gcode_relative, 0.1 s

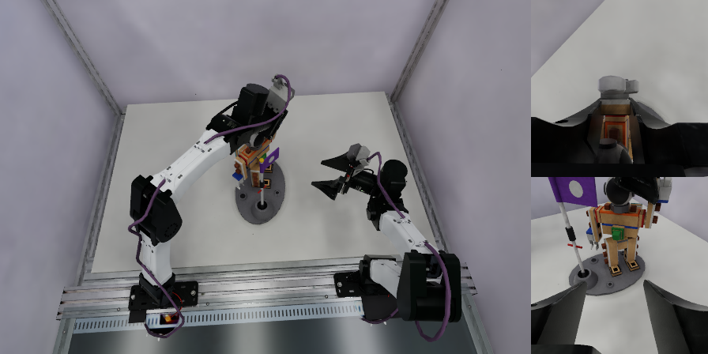R 277 -174 204, 49 87 0, 87 -49 0, 76. L 435 -48 249, 67 -55 -51, -70 -70 -17, 31. Camera -179 4 974, 50 -2 -86, -6 -100 -1

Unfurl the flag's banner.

T2 G91 G1 X2.2 Y3.6 Z-5.5 A0.3 B1.4 C2.8 S27.0
